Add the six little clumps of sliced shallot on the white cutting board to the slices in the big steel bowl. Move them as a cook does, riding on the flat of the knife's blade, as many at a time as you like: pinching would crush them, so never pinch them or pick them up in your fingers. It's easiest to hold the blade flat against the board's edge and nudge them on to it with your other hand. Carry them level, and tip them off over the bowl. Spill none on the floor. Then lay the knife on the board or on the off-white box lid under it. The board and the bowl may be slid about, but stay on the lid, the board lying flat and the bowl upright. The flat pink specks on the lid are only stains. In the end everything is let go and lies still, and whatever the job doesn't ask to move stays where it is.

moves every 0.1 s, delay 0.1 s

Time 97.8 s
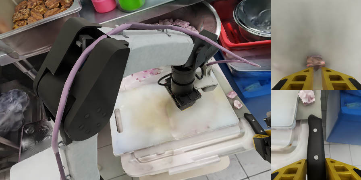C556 R564639296479570569596499530023 L515635323500600499540499408010

L524507508500497499500
L524508508500497499500
L523508508500497499500
L523508507500497499500
L522508507500497499500
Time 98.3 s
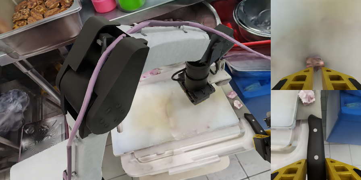C556 R564639296479570569596499530023 L525635327504600502540500408010

L522509507500498499500
L521509507500499499500
L520509507500499499500
L520509507500499499500
L520509507500499499500
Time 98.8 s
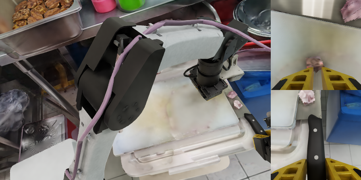C556 R564639296479570569596499530023 L534635330508600505539501408010

L520510507500499499500
L519511507500499499500
L518512506500500499500
L518512506
L518512506500500499500
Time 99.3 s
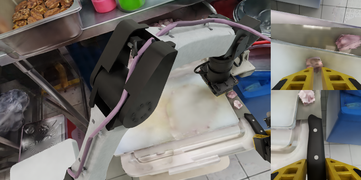C556 R564639296479570569596499530023 L542635333512599508537503407010

L518513506
L516513505500499499500
L511513504
L505513502
L500501503500498500500
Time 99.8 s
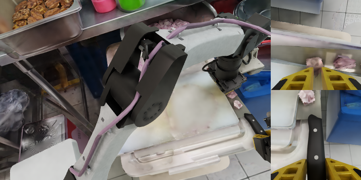C556 R564639296479570569596499530023 L548635335514599509536503407010

L497491504501498498500
L489476501502498497500
L482462497503498496500
L485464498503499496500
L492473503503499496500
L495491505
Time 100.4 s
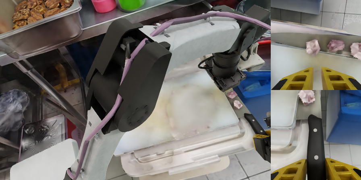C556 R564639296479570569596499530023 L545624333518598512536505407010

L495504504
L495505504
L495505504
L495505503
L497504502
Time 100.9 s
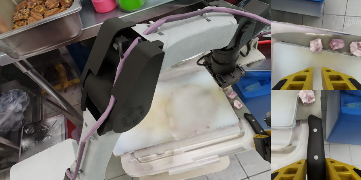C556 R564639296479570569596499530023 L543625333517598512537505407010

L500502500
L502501500
hold
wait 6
L497509500499501502490
L493517500498502503490
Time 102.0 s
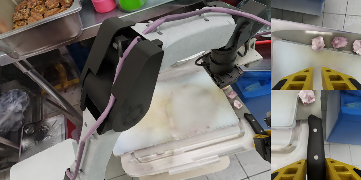C556 R564639296479570569596499530023 L543625334517598512537505407005

L492525500497504505500
L490530499496505507500
L491525500496504506500
L493520500497504505500
L496516500498503503500
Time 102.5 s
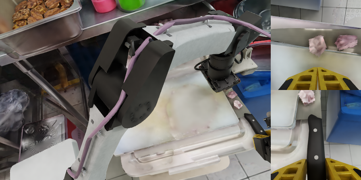C556 R564639296479570569596499530023 L541634334512599508532504405000

L498512501498503502500
L500510501499503502500
L503506502
L507502504500502500500
L508502503500501499500
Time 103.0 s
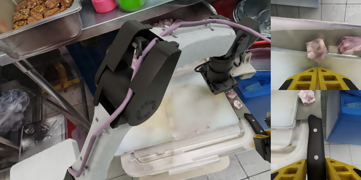C556 R564639296479570569596499530023 L542636334511599507529504404000

L508502502
L506502500
L507502500500500499500
L507502499
L505502499
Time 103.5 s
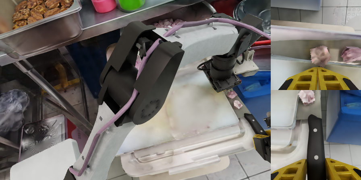C556 R564639296479570569596499530023 L544636336512599508529504404000

L505502499
L503502498
L503502498
L503502498
L503502497
L502502497
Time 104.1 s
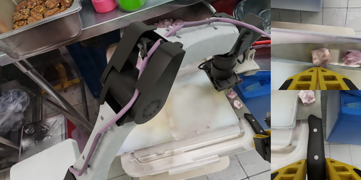C556 R564639296479570569596499530023 L545636336512599508529504404000

L501502497
L500502497
L500502498
L500502498
L500502498
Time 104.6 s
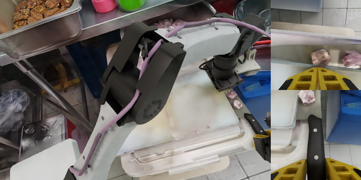C556 R564639296479570569596499530023 L546636336512599508529504404000

L500502498
L500502498
L500501499
L500501499
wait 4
L499493499501501499500
L498485499502501498500
L487470495503501497500
L477454491504501495500
L465451486504502495514
L462450488505502493513
L463457490505502493510
L462465493505502493514
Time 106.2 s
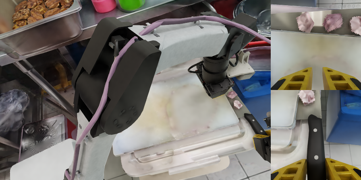C556 R564639296479570569596499530023 L536629328514599506527502404013

L461470494505502493514
L462471493505502493508
L462469492505502493514
L463469492505503492514
L462471491505503493507
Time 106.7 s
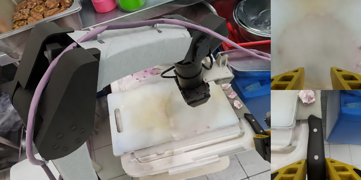C556 R564639296479570569596499530023 L519622321518598505526500403040

L461473489505503494514
L460474488505503494514
L460476486504503495508
L458476485503503495514
L457477483503504495514
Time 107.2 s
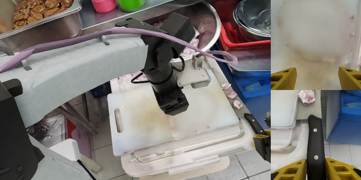C556 R564639296479570569596499530023 L505615316524597506524500403060

L458480482502504496507
L457481480502504496514
L458482479502504497514
L459483479501504497507
L470487483501504498500
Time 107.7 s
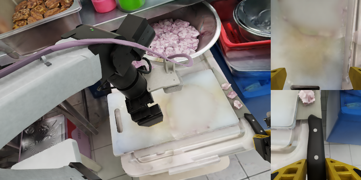C556 R564639296479570569596499530023 L490609310529596506523499403080

L475489484501505498514
L478492484501505498514
L477492485501504498508
L479491486502503498500
L483492488502503498500
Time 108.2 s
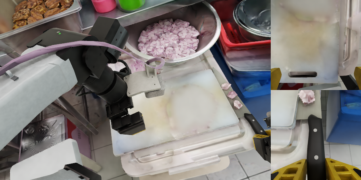C556 R564639296479570569596499530023 L482607306531595504521498402094

L485493489502503499500
L487494489502502499500
L487494490502502499500
L487494490502501498500
L487494491502501498500
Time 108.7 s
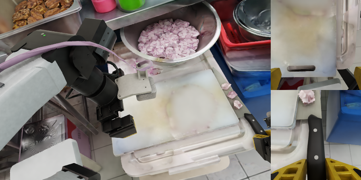C556 R564639296479570569596499530023 L478605305531595503519497402094

L491495491502501499500
L494496492503502499500
L495496493503501499500
L495497494503501499500
L496497495
